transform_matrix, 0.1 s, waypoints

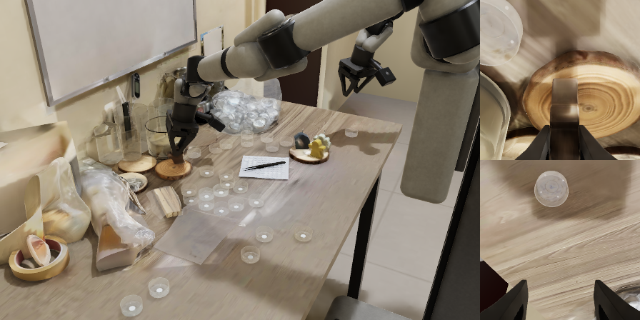R 241 -287 139, 19 -9 -98, 44 90 0, 42. L 583 99 46, 18 18 -97, -70 72 0, 18. Camera -43 956 611, 40 -77 -49, -89 -46 0
right matrix: -0.879 0.438 0.186 0.241 0.430 0.899 -0.088 -0.287 -0.205 0.003 -0.979 0.139; gripper: 0.042
left matrix: -0.694 -0.697 0.180 0.583 -0.673 0.717 0.179 0.099 -0.254 0.003 -0.967 0.046; gripper: 0.018

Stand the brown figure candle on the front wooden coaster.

right matrix: -0.872 0.453 0.183 0.241 0.444 0.891 -0.090 -0.286 -0.204 0.003 -0.979 0.139; gripper: 0.043
left matrix: -0.687 -0.704 0.180 0.584 -0.680 0.710 0.183 0.099 -0.256 0.003 -0.967 0.047; gripper: 0.028
